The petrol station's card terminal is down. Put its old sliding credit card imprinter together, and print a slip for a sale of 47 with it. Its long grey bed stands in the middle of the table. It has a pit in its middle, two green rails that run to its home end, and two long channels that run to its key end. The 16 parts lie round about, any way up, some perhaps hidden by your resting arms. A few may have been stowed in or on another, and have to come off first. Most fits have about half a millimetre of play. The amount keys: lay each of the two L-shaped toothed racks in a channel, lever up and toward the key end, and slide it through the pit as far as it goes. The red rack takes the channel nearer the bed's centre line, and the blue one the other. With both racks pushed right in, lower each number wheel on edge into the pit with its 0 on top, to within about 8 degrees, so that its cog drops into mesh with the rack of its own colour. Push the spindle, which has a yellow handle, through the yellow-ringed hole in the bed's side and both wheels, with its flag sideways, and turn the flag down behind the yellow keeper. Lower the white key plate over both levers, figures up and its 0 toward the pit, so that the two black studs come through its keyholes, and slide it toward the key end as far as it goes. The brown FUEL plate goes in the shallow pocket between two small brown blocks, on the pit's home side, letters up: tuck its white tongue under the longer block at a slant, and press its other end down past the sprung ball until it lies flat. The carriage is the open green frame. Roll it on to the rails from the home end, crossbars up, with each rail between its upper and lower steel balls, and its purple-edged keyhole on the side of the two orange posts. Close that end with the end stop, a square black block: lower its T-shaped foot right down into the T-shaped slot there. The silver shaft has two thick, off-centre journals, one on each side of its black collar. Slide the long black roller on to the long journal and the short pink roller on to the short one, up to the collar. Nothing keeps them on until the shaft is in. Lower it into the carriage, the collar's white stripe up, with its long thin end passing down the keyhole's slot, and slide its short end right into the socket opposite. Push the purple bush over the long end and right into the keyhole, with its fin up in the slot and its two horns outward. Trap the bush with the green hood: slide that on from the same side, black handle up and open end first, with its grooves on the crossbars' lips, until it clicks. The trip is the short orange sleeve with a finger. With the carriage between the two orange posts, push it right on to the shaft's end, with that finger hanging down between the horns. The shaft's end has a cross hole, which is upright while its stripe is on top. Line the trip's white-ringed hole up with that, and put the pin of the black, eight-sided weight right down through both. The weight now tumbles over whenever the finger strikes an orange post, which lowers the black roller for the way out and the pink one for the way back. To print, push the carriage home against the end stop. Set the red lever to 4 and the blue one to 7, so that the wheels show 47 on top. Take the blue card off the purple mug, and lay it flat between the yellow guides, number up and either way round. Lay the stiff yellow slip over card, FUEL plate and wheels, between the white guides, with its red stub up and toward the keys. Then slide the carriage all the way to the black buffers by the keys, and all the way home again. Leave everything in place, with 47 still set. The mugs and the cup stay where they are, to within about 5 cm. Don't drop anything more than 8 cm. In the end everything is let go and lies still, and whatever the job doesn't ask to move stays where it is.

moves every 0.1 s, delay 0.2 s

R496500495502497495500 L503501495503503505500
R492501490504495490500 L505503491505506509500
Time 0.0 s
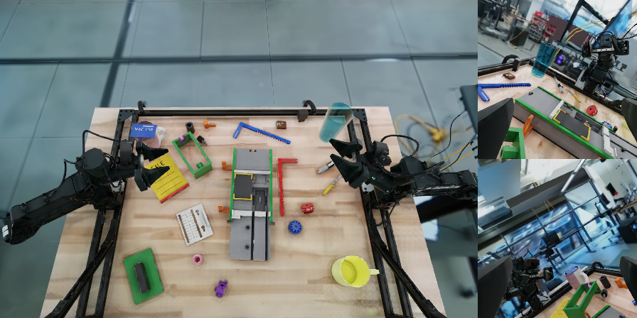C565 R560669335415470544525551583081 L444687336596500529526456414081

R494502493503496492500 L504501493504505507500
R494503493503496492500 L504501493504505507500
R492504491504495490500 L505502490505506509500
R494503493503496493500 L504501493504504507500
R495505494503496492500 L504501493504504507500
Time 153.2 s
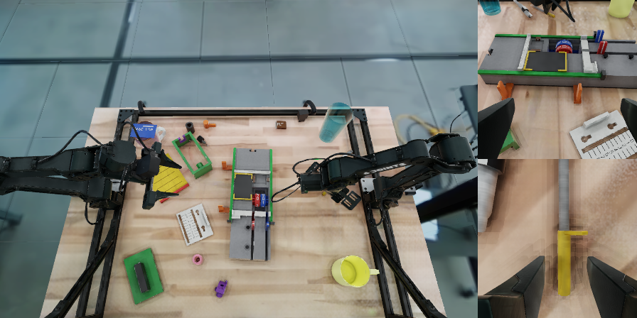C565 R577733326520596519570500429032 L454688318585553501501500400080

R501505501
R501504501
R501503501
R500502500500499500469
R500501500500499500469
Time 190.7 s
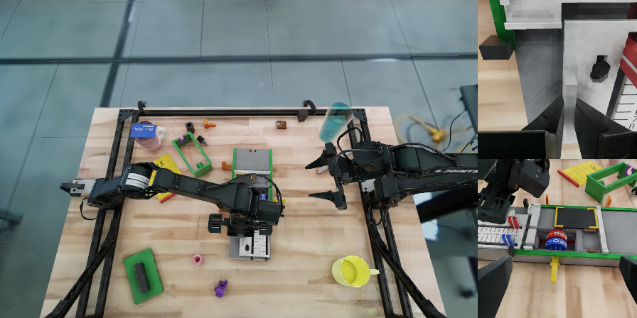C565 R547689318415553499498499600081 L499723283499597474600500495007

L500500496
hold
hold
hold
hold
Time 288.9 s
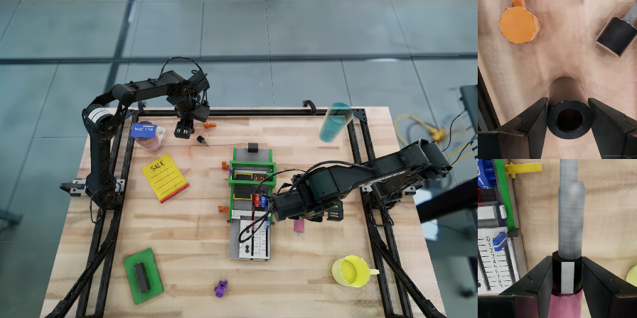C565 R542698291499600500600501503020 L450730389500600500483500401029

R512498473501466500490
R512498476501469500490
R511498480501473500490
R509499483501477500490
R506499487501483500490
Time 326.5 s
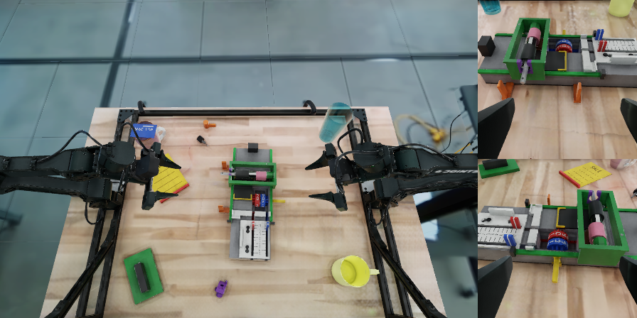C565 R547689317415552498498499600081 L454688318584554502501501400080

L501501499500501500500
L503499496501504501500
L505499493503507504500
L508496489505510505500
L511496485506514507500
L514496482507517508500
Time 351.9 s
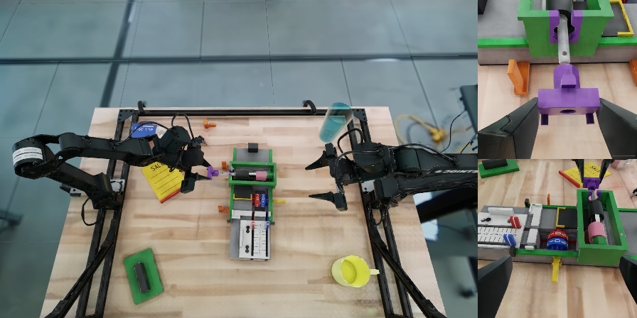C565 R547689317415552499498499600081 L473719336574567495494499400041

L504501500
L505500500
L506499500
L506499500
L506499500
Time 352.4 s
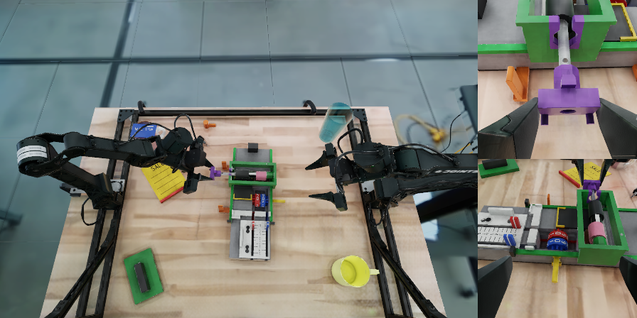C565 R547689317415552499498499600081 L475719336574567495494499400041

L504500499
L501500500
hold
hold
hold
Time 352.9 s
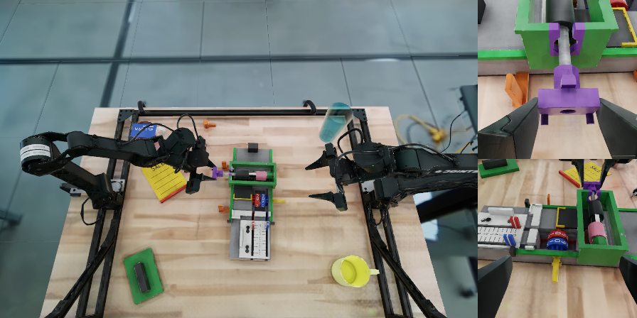C565 R547689317415552499498499600081 L477719336574567495494499400041

hold
L502499499
L503497499
L504496499500499501490
L504496499
L503497499500499502490
L504498500
L505499500
L505499500
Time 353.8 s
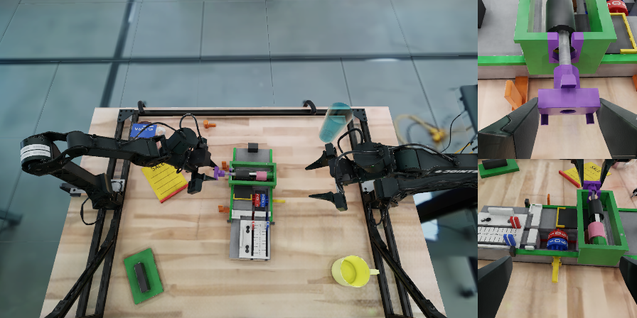C565 R547689317415552499498499600081 L478718336572569496495499400041

L505498500
L505498500
L504499500
L504499500
L505500500
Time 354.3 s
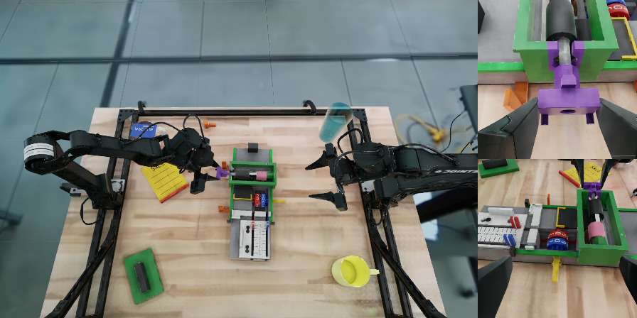C565 R547689317415552499498499600081 L480718335572569496495499400041

L506499500
L506499500
L505499500
L505499500
L505499500
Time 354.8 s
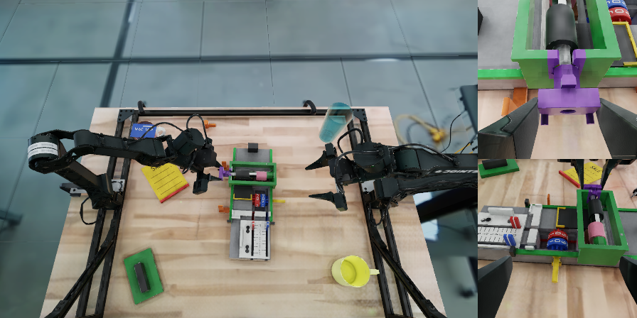C565 R547689317415552499498499600081 L483717335572569496495499400041

L506500500
L506499500
L500500500
L500500500
hold
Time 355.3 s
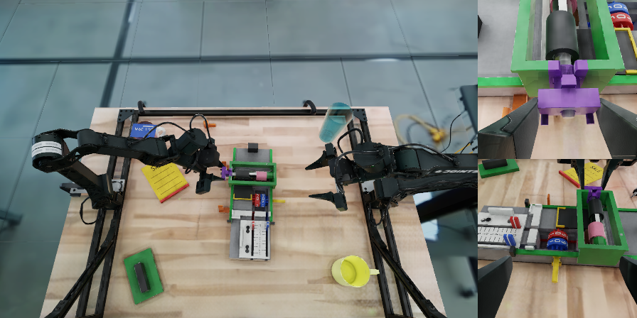C565 R547689317415552499498499600081 L484717335572569496495499400042

hold
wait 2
L501499500499500501490
hold
L501499500
L501498500
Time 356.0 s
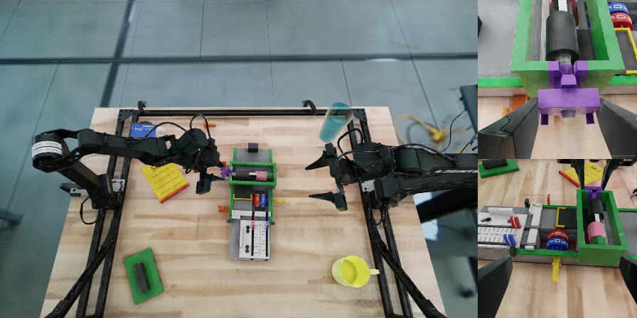C565 R547689317415552499498499600081 L484717335572570496495499400042

hold
hold
L500500500
hold
hold
L500501500
hold
L500500499
hold
hold
L500499500
hold
hold
L500500501
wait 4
L502500500
L504500499
L505500499
L505500499
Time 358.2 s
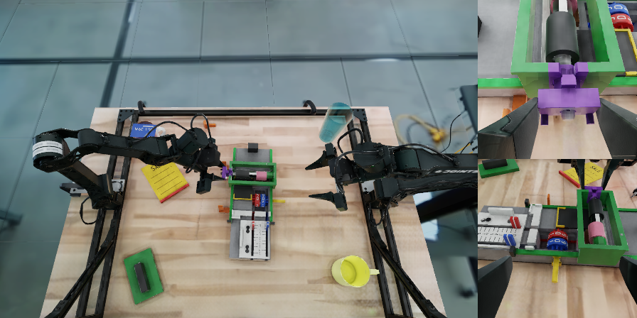C565 R547689317415552499498499600081 L485717335571570495495498400042

L505500500
L505500500
L503500500
hold
L500500500
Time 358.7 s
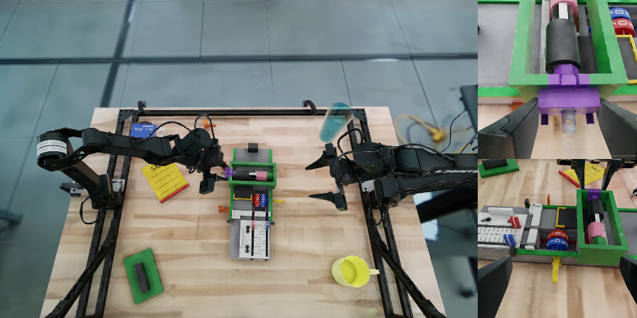C565 R547689317415552499498499600081 L487717335571570495495498400042

hold
L499500499
L499499499
hold
hold
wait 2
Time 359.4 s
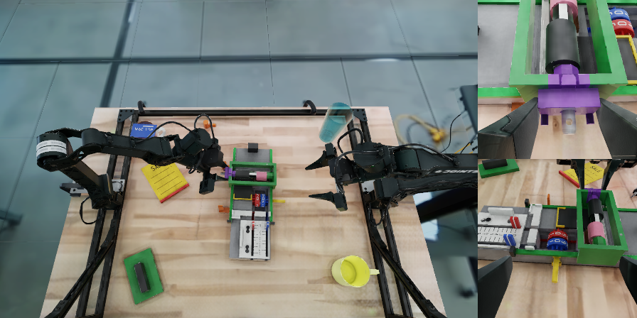C565 R547689317415552499498499600081 L487717335571570495495498400042

L499501500500500500514
L499501500500500500510
L500500500500500500508
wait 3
L492493500
L484486501
L485487502500500500530
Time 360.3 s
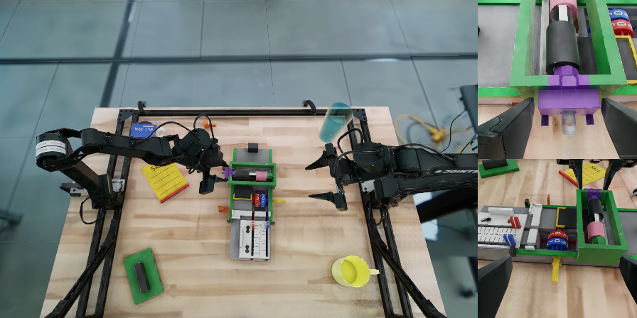C565 R547689317415552499498499600081 L486716335572569496495499400050

L490491501500500501530
L495496500500500501520
L498498500
hold
hold
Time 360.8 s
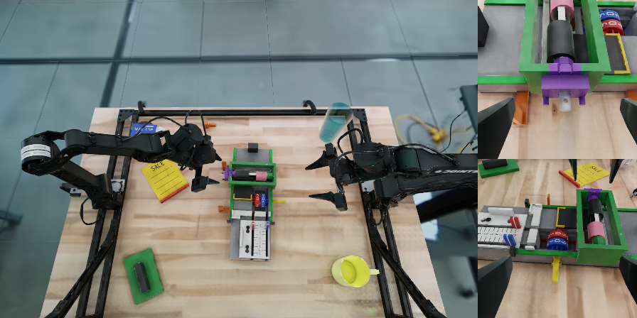C565 R547689317415552499498499600081 L482712335571570495496498400080

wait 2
L500487500
L500474500
L500469500500500499461
L500474501500500499461
L500486501500500500473
L500495500500500500491
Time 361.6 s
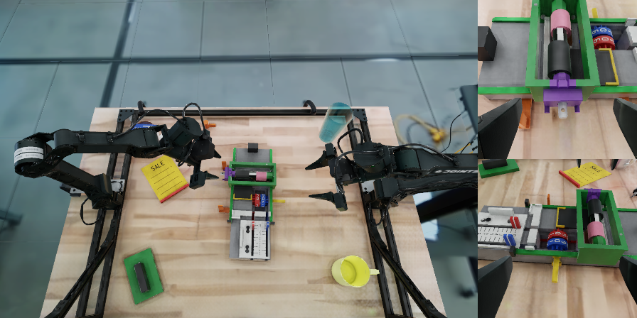C565 R547689317415552499498499600081 L482702335572570495495498400050

hold
hold
hold
hold
L500501497500501501500
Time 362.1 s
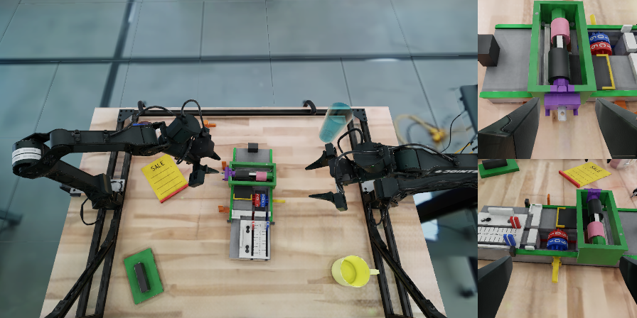C565 R547689317415552499498499600081 L482701335572570495495498400041

L501504487500503503500
L501508474499506507500
L499512460499510510500
L496513449499513512500
L491516441500515515500
L484517434502517517500
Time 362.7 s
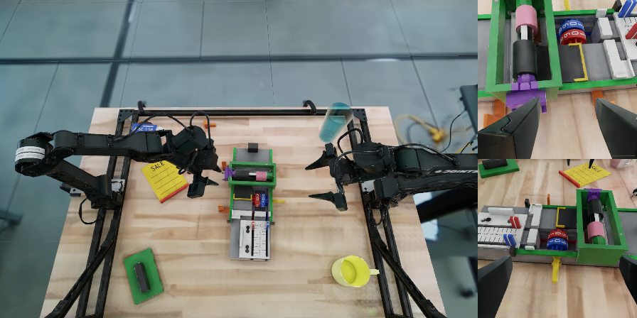C565 R547689317415552499498499600081 L481705320561578486482496402041

L476517430504519519500
L467516430506520519500
L458514432508521519500
L450513437511522519500
L446511444513523518500
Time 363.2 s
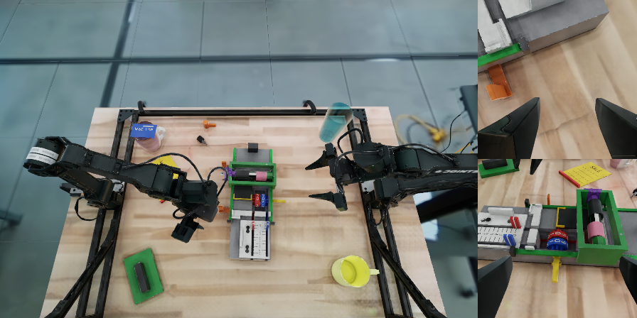C565 R547689317415552499498499600081 L468713286527594478452493412041

L442508452515523516500
L441505461516522514500
L443502470516521512500
L447499478516520509500
L452498484515518507500
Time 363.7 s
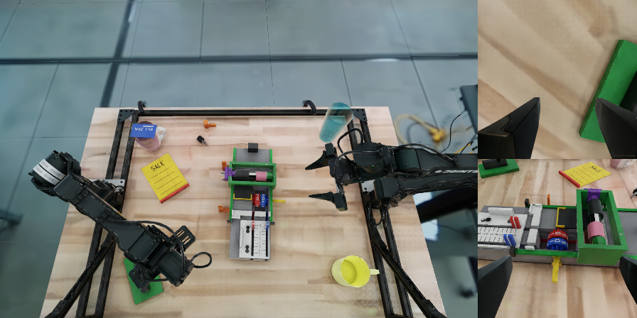C565 R547689317415552499498499600081 L439716263494600499423495436041

L459498489514516505500
L467497494511513503500
L477497497508510502500
L487498499505505501500
L495499499
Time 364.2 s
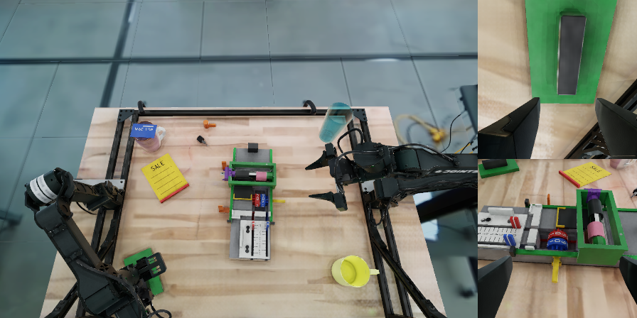C565 R547689317415552499498499600081 L420715257489597522409499458041

hold
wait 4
L500503500
L500506500
L500507500
L500506500
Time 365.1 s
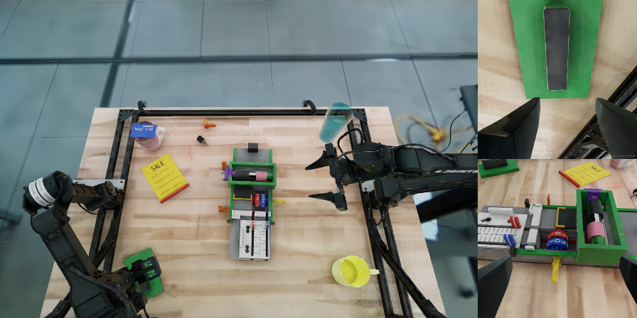C565 R547689317415552499498499600081 L419716257489596524409500459041

L500506501
L500506501
L500505500
L500505500
L500505501
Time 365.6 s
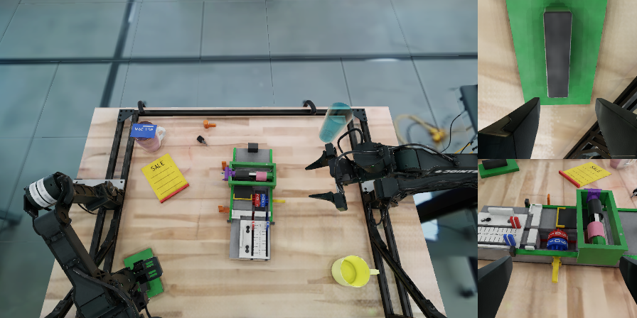C565 R547689317415552499498499600081 L419718257489596524409500459041

L500506501
L500505500
L500505500
L500506501
L499506501
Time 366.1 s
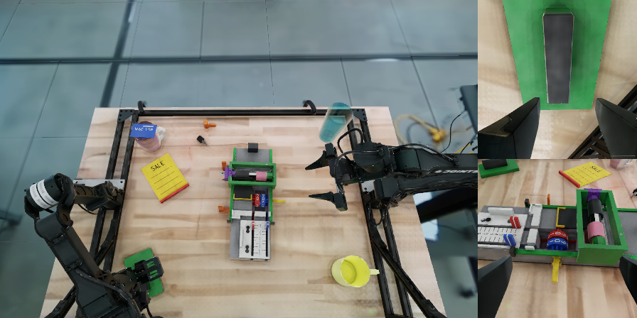C565 R547689317415552499498499600081 L419721257489596524409500459041

L499503501
L500501500
hold
hold
hold
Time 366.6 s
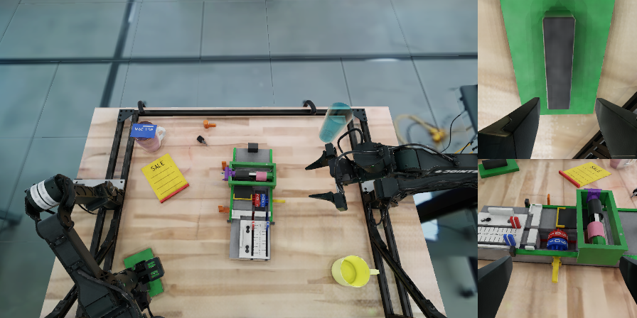C565 R547689317415552499498499600081 L419722257489596524409500459041

hold
L500504502
L501508504
L502509504
L502508503
L502507503
L501506503
L501505502
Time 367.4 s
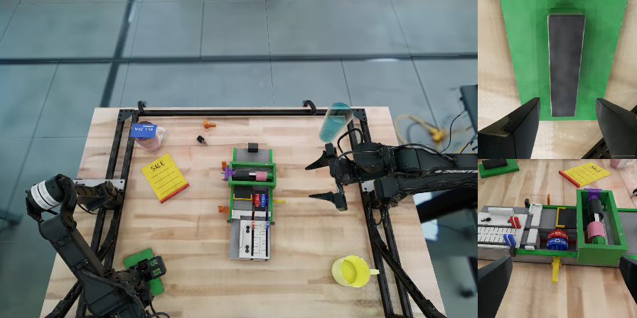C565 R547689317415552499498499600081 L420726259489596524409500459041

L500505501
L500506502
L499506502
L499505501
L500504501
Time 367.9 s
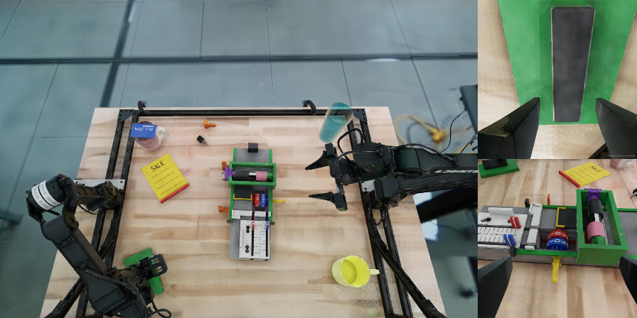C565 R547689317415552499498499600081 L419728260489596524409500459041

L500505501
L499505501
L499505501
L500505501
L500505501
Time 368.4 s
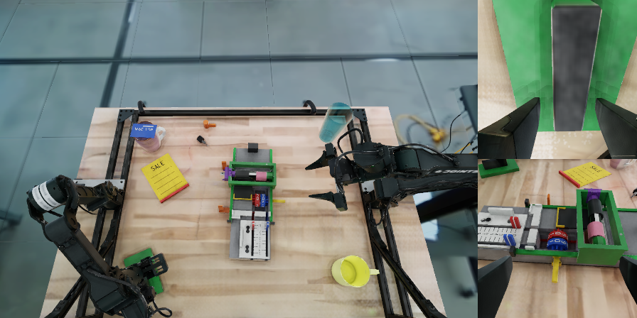C565 R547689317415552499498499600081 L419731260489596524409500459041

L500505501
L500503501500500500460
L500501501500500500460
L500500500500500500471
L500500500500500500479
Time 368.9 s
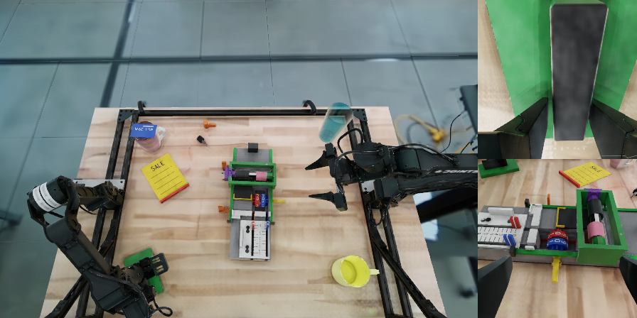C565 R547689317415552499498499600081 L419732261489597524409500459022

L500500500500500500479
L500500500500500500479
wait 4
L500486500
L500472500
L500463500
L500461501
L500476500
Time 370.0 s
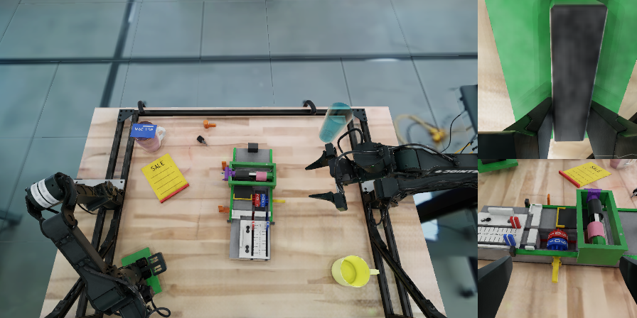C565 R547689317415552499498499600081 L419724261489596524409500459022

L500492500
hold
hold
hold
hold
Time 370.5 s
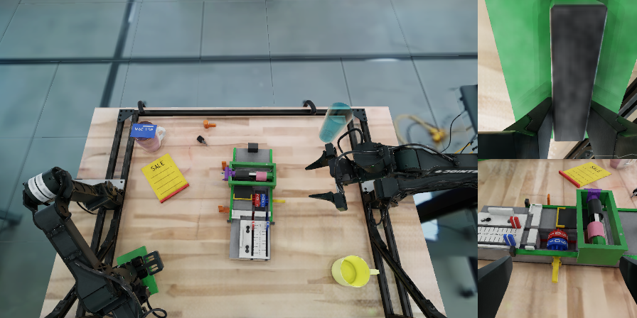C565 R547689317415552499498499600081 L419718260489597524409500459022

L503501502500497500490
L511503507499491500490
L520506514499483500490
L528508522500476500490
L533510529500470500490
L535512536500466500490
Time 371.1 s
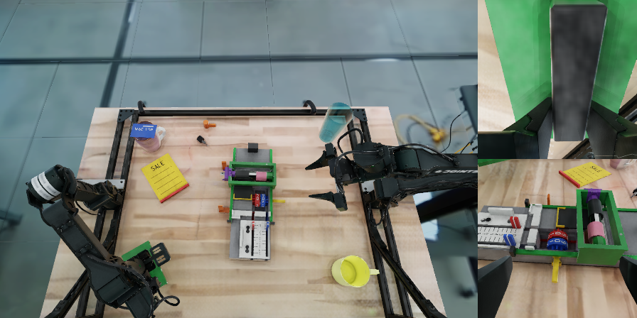C565 R547689317415552499498499600081 L426720266485597521419500441022

L533513541500464500490
L530512544500464500490
L525512545500465500490
L519511542500468500490
L514510536500473500490
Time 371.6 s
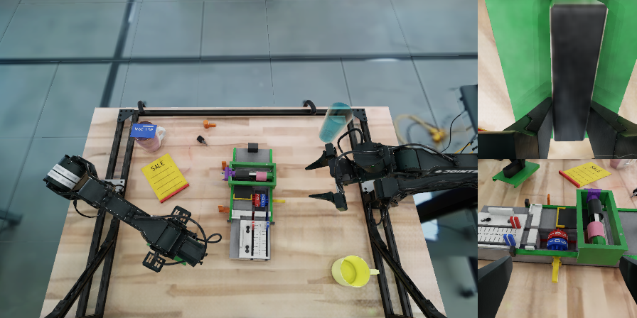C565 R547689317415552499498499600081 L442726287476597509468501405022

L509507528499479500490
L504504517499487501490
L501501506500495500490
L500501501
hold
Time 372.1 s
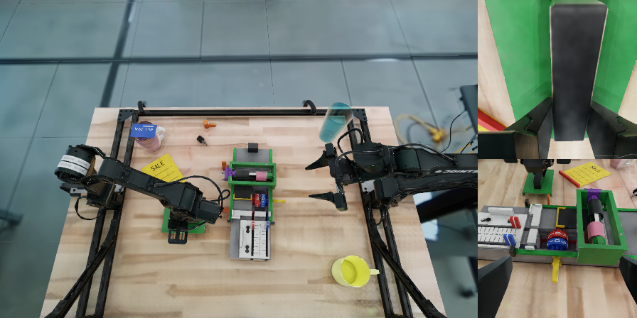C565 R547689317415552499498499600081 L446729299474597500499500400022

hold
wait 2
L500501500
L500504500
L500505500
L500505500
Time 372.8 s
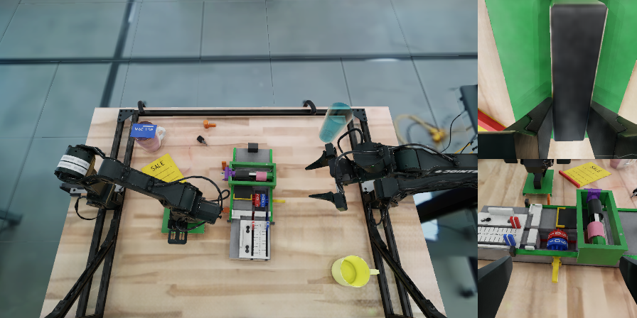C565 R547689317415552499498499600081 L446729299474597501498500400022

L501504499
L501505499
L500505500
L500505500
L500503500
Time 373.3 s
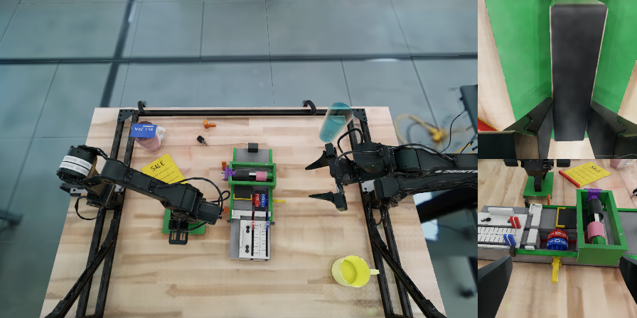C565 R547689317415552499498499600081 L446732299474597501499500400022

L500501500
hold
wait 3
L500500500500500500514
L500500500500500500512
L499500500500500500510
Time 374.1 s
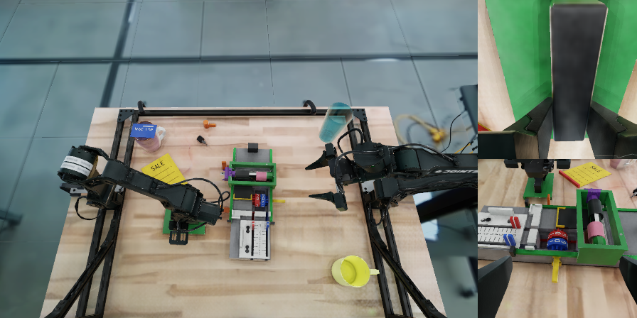C565 R547689317415552499498499600081 L446732299474597501499500400022

hold
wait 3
L503490500
L505480500
L505480500500500500540
L503486500500500500540
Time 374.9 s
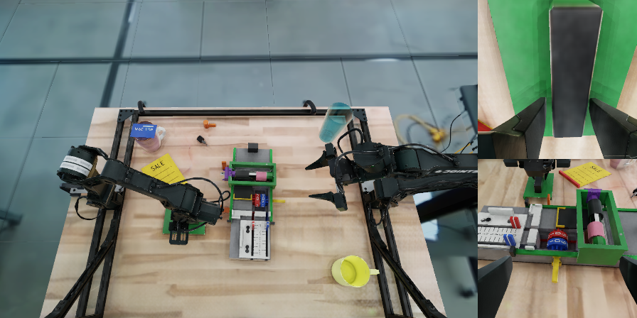C565 R547689317415552499498499600081 L447729299474597500499500400032

L502493500500500500536
L501498500500500500517
L500500500500500500507
hold
hold
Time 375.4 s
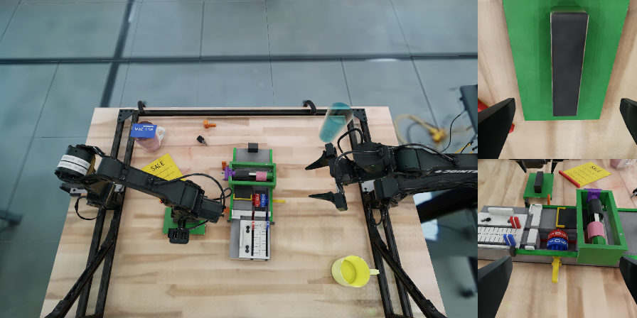C565 R547689317415552499498499600081 L448725299474597500499500400080

hold
L501500500500501498500
L504500500500501492500
L508500501500501485500
L513499501500501478500
L515496500500500475500
L515493499499500474500
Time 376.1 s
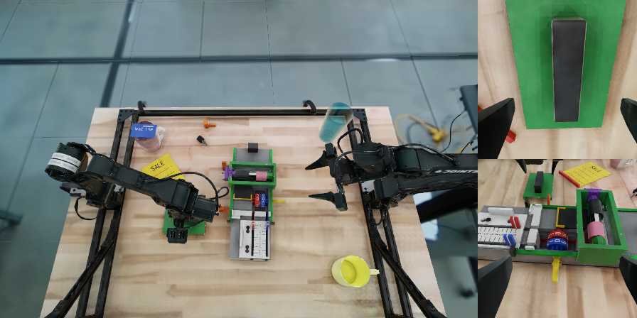C565 R547689317415552499498499600081 L450725299492600501497500400080

L514492499499500475500
L511492500499500480500
L507494500499499487500
L503497500499499495500
hold
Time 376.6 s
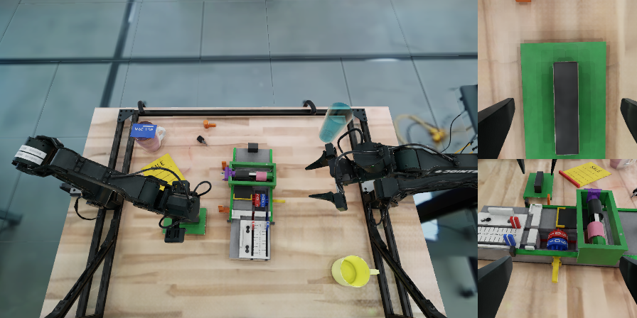C565 R547689317415552499498499600081 L456722299528596499498500400080

hold
hold
hold
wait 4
L502504500500500499461
L504507500500500499461
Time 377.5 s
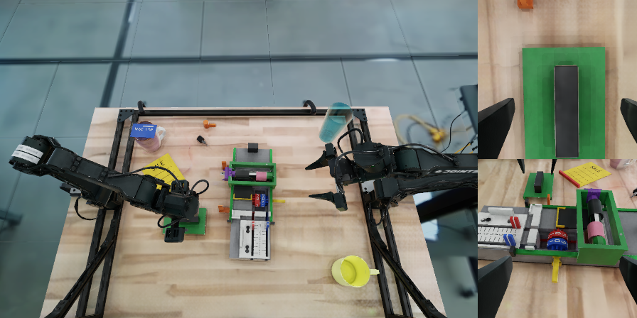C565 R547689317415552499498499600081 L456722299529596499498500400080

L504509500500500500472
L503509500500500501491
L502508500
L501506500
L501505500
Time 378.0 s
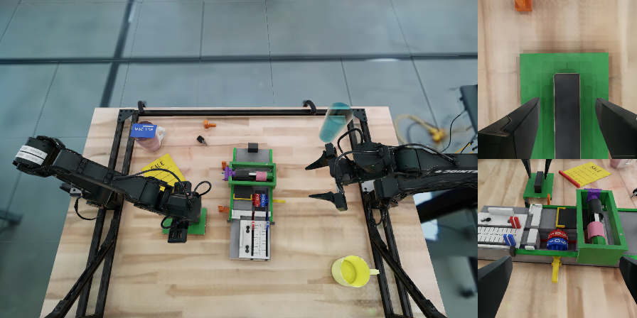C565 R547689317415552499498499600081 L458725299529596499499500400041

L501505500
L501506500
L501506501
L501506501
L501506500
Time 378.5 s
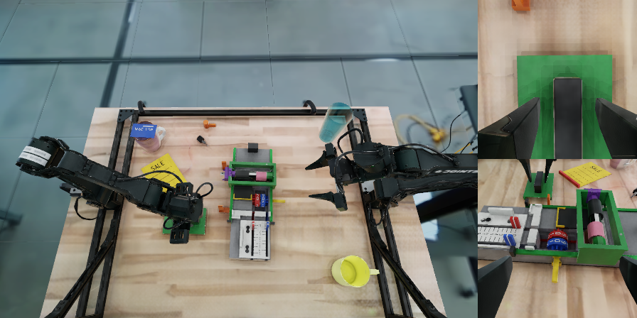C565 R547689317415552499498499600081 L459728299529596499499500400041

L501505500
L500505500
L500506500
L501506500
L501506501
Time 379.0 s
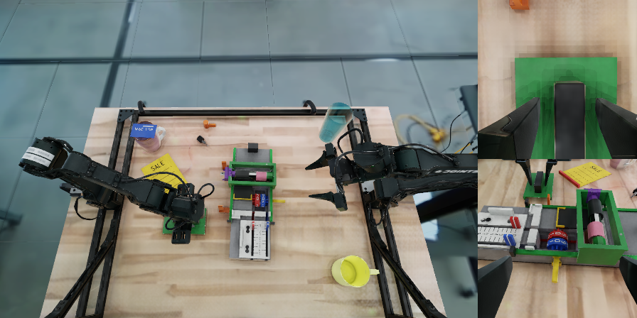C565 R547689317415552499498499600081 L459730299529596499499500400041

L501505501
L500503500500500500460
L499501500500500500460
L499501500500500500471
L499501500501500500479
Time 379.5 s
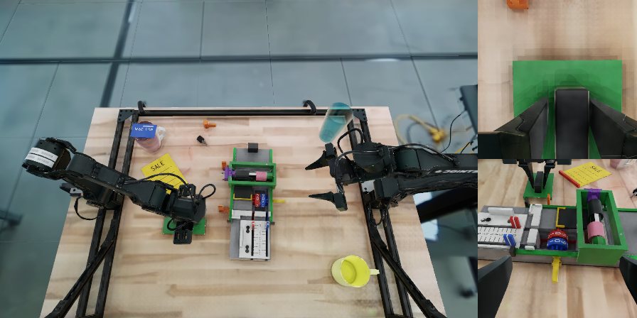C565 R547689317415552499498499600081 L460731299529596499499500400022

L499501500501500500479
L499501500500500500479
hold
hold
hold
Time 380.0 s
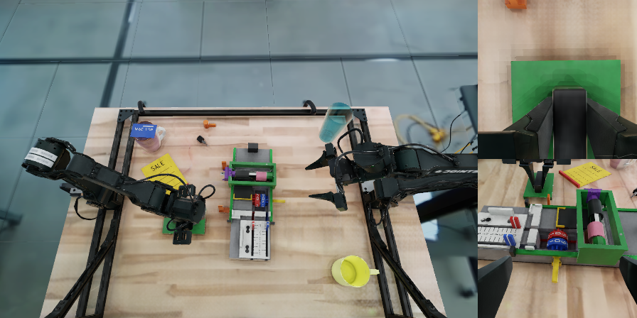C565 R547689317415552499498499600081 L460731299530595499498500400022

hold
L497487502
L494473502
L493455501
L490447502
L491441502
L490442502
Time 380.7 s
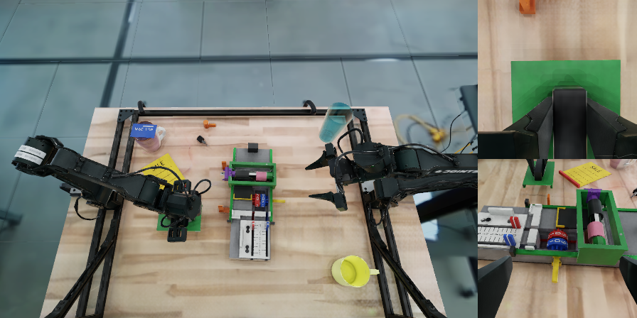C565 R547689317415552499498499600081 L457717300529596500499500400022

L491447502
L492453501
L495473501
L499490500
hold
